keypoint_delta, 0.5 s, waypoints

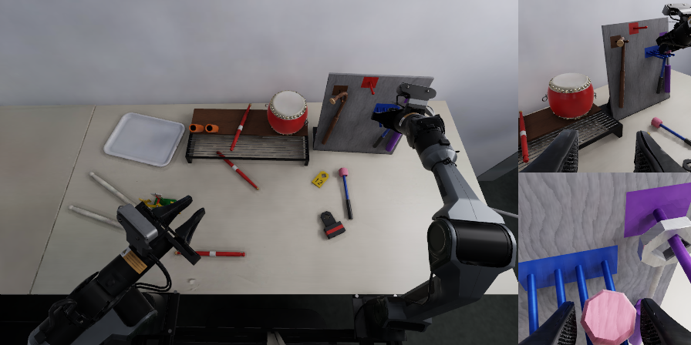R 386 635 496, 21 69 70, 97 -3 -26, 38. L -145 523 188, 64 11 76, 76 2 -65, 31. Camera 850, -2 89 45, 100 2 0

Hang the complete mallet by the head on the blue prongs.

R486479465501508491492509494 L500500500503500497497500503
